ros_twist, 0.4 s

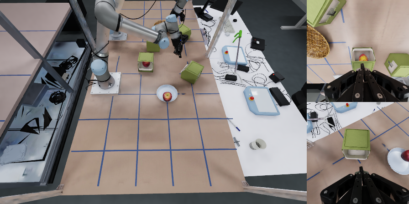R 667 -216 189, 34 -25 -91, -55 -84 2, 0. L 566 153 222, -43 2 -90, -4 -100 0, 0. Camera 424 -1133 1005, 0 49 -87, 100 -1 0

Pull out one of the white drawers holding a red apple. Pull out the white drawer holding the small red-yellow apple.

right_twist: {linear: {x: 0.014, y: 0.001, z: -0.010}, angular: {x: 0.00, y: -0.04, z: -0.04}}
right_gripper: {position: 0.000}
left_twist: {linear: {x: 0.003, y: -0.004, z: -0.010}, angular: {x: 0.01, y: 0.03, z: 0.01}}
left_gripper: {position: 0.000}
